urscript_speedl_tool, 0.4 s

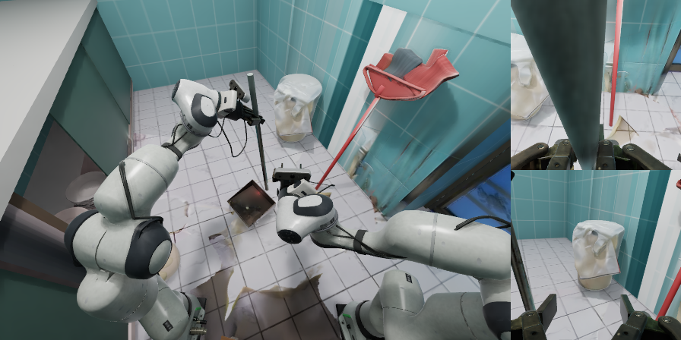R 151 646 554, 17 22 96, 98 -11 -15, 72. L 20 519 702, 77 56 31, 39 -3 -92, 20. Camera 1122, 0 77 64, 100 0 0

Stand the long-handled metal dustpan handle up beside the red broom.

speedl(in_tool([0.000, 0.000, 0.000, 0.00, 0.00, 0.00]), a=5) # right
rq_move(46) # right
speedl(in_tool([0.091, 0.127, 0.155, -0.36, -0.01, 0.25]), a=5) # left
rq_move(253) # left
